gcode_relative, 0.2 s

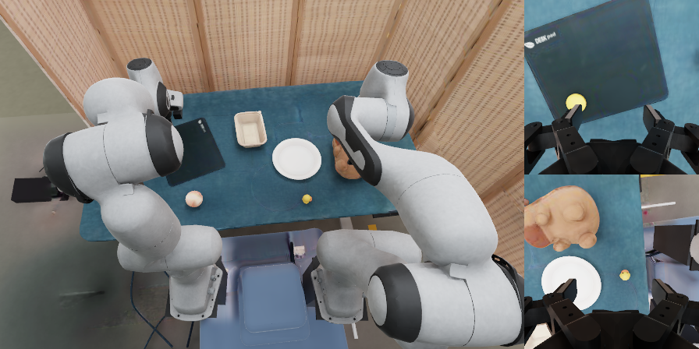R 329 -253 307, 0 2 -100, -100 2 0, 85. L 478 377 177, 0 1 -100, -99 -12 0, 70. Camera -193 20 1086, 48 0 -88, 2 -100 1

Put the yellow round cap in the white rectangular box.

T2 G91 G1 X18.2 Y14.9 Z-17.0 A0.1 B0.1 C1.2 S70.0
